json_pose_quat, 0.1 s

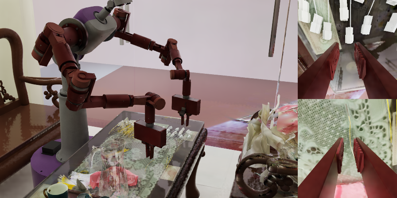R 461 -293 41, -1 1 -100, 94 -33 -1, 14. L 526 127 43, -1 0 -100, -97 25 1, 22. Camera 959 -1676 866, -32 88 -34, 94 34 0
{"right": {"position": [0.461, -0.293, 0.041], "rotation": [0.006, -0.816, -0.578, -0.001], "gripper": 0.014}, "left": {"position": [0.526, 0.127, 0.043], "rotation": [0.003, 0.614, -0.789, -0.003], "gripper": 0.022}}

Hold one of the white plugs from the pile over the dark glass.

{"right": {"gripper": 0.012}, "left": {"position": [0.527, 0.127, 0.043], "gripper": 0.020}}
